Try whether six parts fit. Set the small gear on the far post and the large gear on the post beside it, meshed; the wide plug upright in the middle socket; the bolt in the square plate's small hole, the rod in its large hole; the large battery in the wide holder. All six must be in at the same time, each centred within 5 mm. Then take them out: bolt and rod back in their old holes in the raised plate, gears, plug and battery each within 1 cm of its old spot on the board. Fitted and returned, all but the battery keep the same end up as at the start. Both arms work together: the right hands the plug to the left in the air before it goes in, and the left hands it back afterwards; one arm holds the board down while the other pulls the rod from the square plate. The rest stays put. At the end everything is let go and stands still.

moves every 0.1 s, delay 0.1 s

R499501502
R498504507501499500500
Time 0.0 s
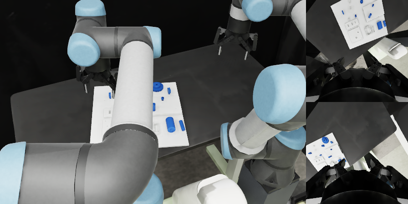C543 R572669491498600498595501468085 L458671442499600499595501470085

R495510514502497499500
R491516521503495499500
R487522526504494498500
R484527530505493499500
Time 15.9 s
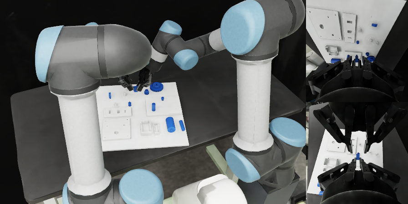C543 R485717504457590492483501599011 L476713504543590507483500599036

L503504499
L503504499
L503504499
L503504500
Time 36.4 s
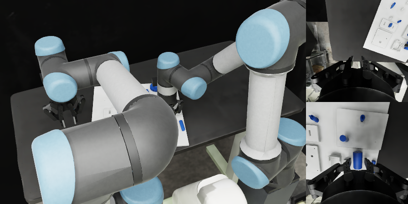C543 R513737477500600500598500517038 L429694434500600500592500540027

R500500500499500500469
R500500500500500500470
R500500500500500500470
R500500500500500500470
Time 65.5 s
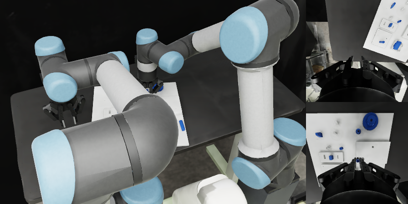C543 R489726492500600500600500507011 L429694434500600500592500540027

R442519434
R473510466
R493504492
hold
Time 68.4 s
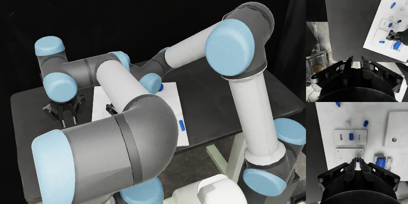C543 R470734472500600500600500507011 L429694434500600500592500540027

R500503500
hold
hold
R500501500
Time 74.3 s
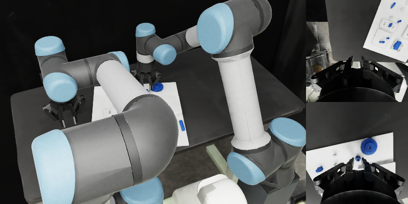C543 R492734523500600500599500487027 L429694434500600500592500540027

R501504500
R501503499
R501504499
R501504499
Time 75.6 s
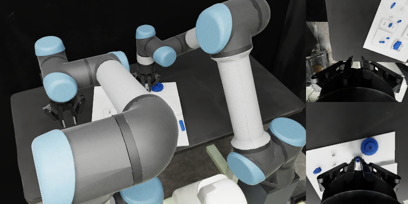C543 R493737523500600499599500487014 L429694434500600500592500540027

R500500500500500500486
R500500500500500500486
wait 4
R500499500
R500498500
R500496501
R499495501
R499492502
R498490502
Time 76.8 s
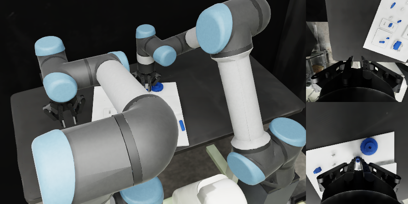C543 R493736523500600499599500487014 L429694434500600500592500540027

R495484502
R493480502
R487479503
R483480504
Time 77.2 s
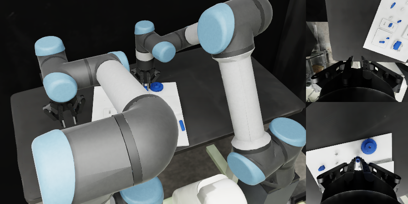C543 R491731524500600499599499487014 L429694434500600500592500540027

R486487504
R493494502
R498499500
R498499500
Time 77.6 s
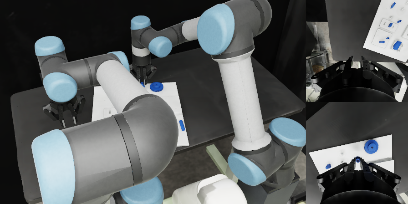C543 R488727525500600499599500487014 L429694434500600500592500540027

R498499500
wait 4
R489502503
R466505511
R445508516
R448508513
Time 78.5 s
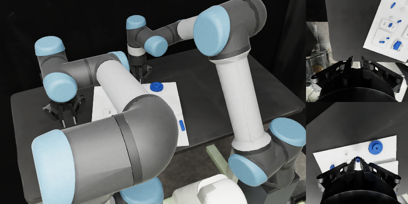C543 R480728527500600500599500487014 L429694434500600500592500540027

R472506506
R493503501
hold
hold
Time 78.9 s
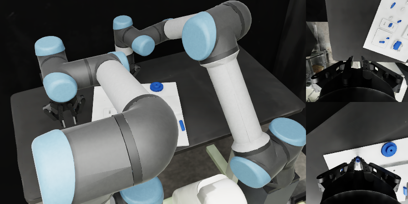C543 R470730530500600500599500487014 L429694434500600500592500540027

hold
R501501500
R500502500
R500503500
R500504500
R501504500
R501504500
R501503500
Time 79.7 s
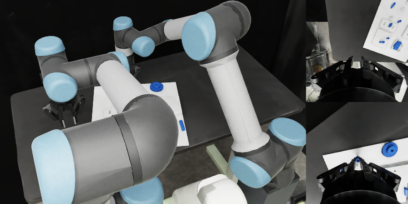C543 R470731530500600500599500487014 L429694434500600500592500540027

R500503500
R500503500
R500504500
R500504500
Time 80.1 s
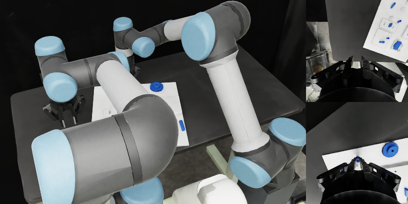C543 R470732530500600500599500487014 L429694434500600500592500540027

R501504500
R500504500
R500504500
R500504500
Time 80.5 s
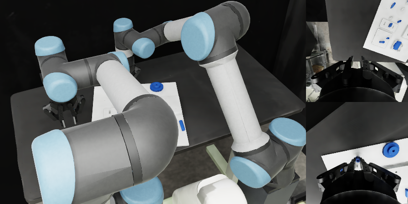C543 R470733530500600500599500487014 L429694434500600500592500540027

R500503500
R500504500
R500504500
R500504500
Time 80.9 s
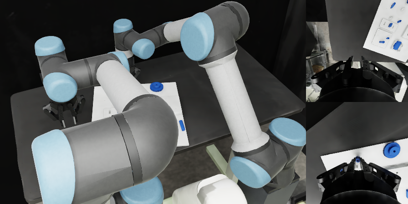C543 R470734530500600500599500487014 L429694434500600500592500540027

R501504500
R501504500
R501503500
R500503500
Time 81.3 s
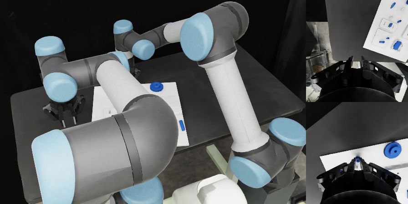C543 R470735530500600500599500487014 L429694434500600500592500540027

R500503500
R500504500
R501503500
R501504500
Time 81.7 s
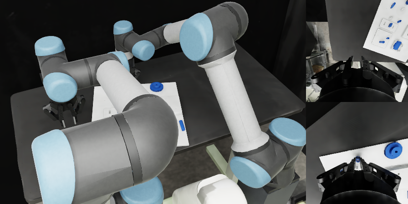C543 R470735530500600499599500487014 L429694434500600500592500540027

R500503500
hold
hold
hold
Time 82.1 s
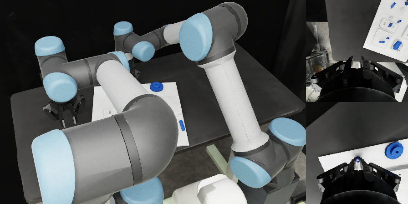C543 R470736530500600499599500487014 L429694434500600500592500540027

hold
R500500500500500500515
R500500500500500500515
R500500500500500500515
R500500500500500500509
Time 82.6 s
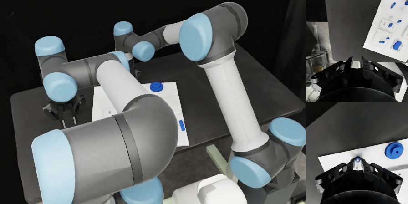C543 R470736530500600499599500487024 L429694434500600500592500540027

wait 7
R500499500
R500498500
R500496500
R499494501
R499490501
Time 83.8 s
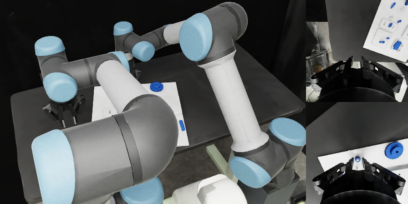C543 R470736530500600499599500487029 L429694434500600500592500540027

R498487502
R503482501501500500517
R508479501501500500517
R515478500500500500517
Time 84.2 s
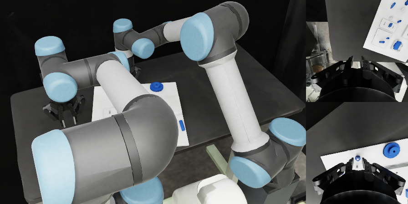C543 R471732530501600499599499487035 L429694434500600500592500540027

R517480502500500501506
R512487501
R506493501
R501498500
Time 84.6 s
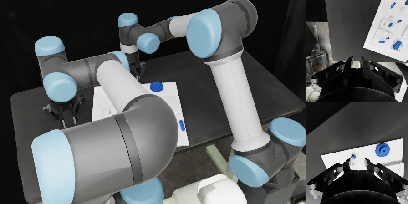C543 R475727530500600500599500487046 L429694434500600500592500540027

R501498500
R500498500
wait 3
R518503504
R558510511
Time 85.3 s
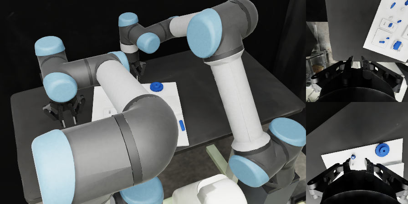C543 R476727530500600500599500487046 L429694434500600500592500540027

R593517512
R587515508
R546508502
R512502501
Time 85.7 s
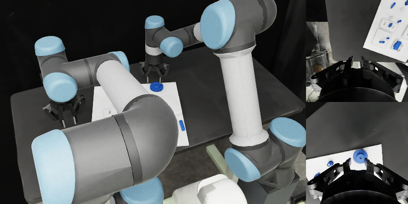C543 R503732533500600500599500487046 L429694434500600500592500540027

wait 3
R500502500
R500504500
R500506500
R500506500
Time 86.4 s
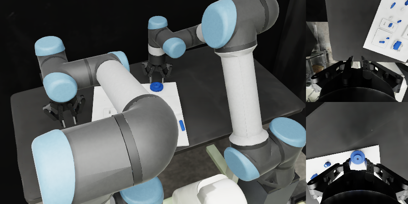C543 R504732533500600500599500487046 L429694434500600500592500540027

R500506500
R500505499
R500505499
R501504499
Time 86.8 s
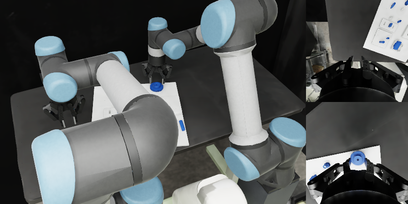C543 R504734534500600500599500487046 L429694434500600500592500540027

R500505499
R500505499
R500505499
R501504499
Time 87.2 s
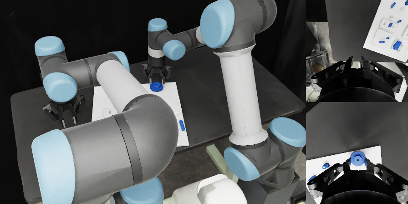C543 R504735534500600500599500487046 L429694434500600500592500540027

R501504499
R500505499
R500505499
R501505499
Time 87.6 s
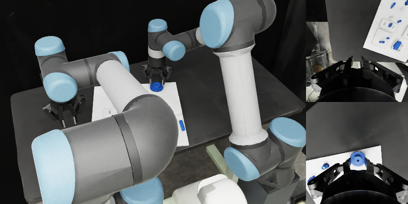C543 R504736534500600500599500487046 L429694434500600500592500540027

R501504499
R500504499
R500503499
R500502499
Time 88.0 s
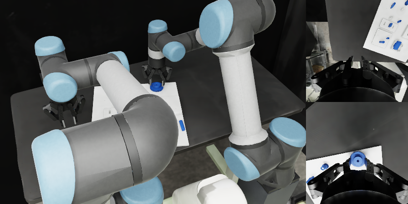C543 R504737534500600500599500487046 L429694434500600500592500540027

hold
hold
R500501500500500499460
R500501500500500499460
R500500500500500500460
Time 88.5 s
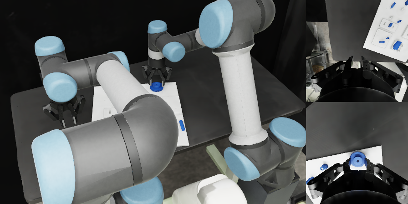C543 R504737533500600500599500487039 L429694434500600500592500540027

R500500500500500500468
R500498499500500500469
R500499499500500500469
R500498499
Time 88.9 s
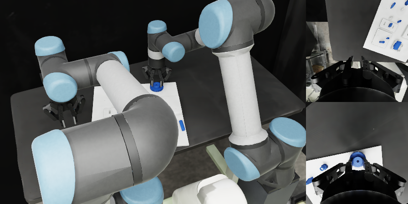C543 R504737533500600500599499487031 L429694434500600500592500540027

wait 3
R500498500
R500497501
R499496501
R499495501
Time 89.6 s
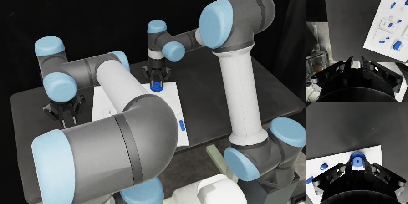C543 R504736533501600500599499487031 L429694434500600500592500540027

R499492501
R499489502
R496484500
R493481497
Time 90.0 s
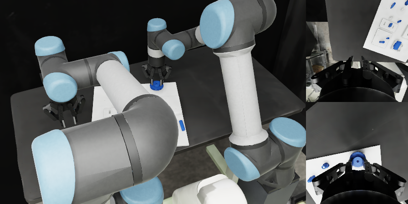C543 R504734533501600499599499487031 L429694434500600500592500540027

R488480495
R484481494
R488488497
R494493499
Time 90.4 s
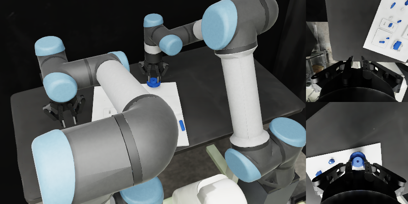C543 R500728531501600499599499487031 L429694434500600500592500540027

R500498501
R500498501
R500498501
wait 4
R468501492
R409504470
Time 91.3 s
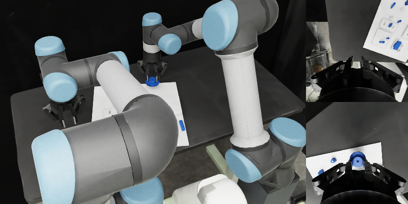C543 R498727531501600500599499487031 L429694434500600500592500540027

R384506456500500501490
R423506466
R477504486
R501503498
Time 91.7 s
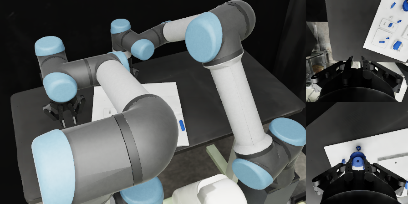C543 R468728520499600500599501487031 L429694434500600500592500540027

R500502499
R500502499
R500502499
R500502499
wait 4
R500504499
R500506499
R500508499
R500506500
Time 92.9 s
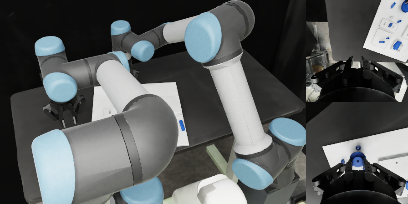C543 R468730520500600500599500487031 L429694434500600500592500540027

R500505500
R500504500
R500503500
R500503500
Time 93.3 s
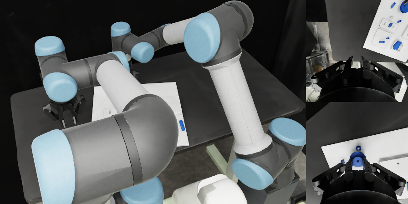C543 R468731520500600500599500487031 L429694434500600500592500540027

R500503499
R500503500
R500503499
R500503500
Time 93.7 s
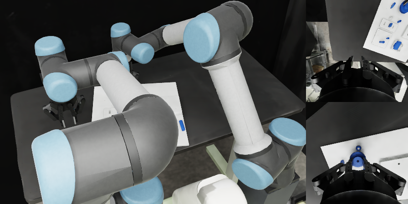C543 R468732520500600500599500487031 L429694434500600500592500540027

R500503500
R500504501
R500504501
R500503500
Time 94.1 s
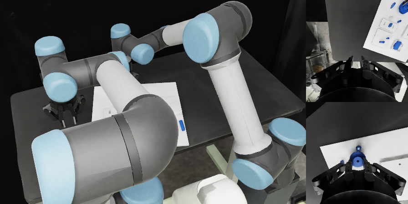C543 R468733520500600500599500487031 L429694434500600500592500540027

R501503500
R501503500
R501503500
R500503501
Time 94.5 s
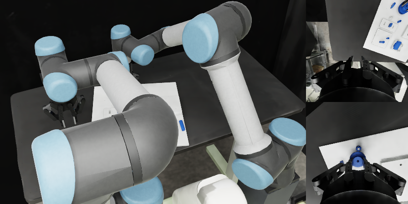C543 R468734520500600500599500487031 L429694434500600500592500540027

R500503501
R500503501
R501502500
R501503500
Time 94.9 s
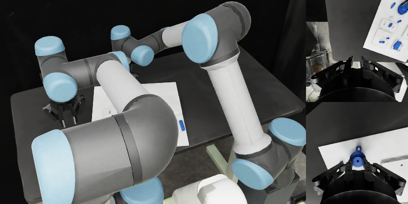C543 R468735520500600500599500487031 L429694434500600500592500540027

R501502500
R500502501
R500502501
R500503501
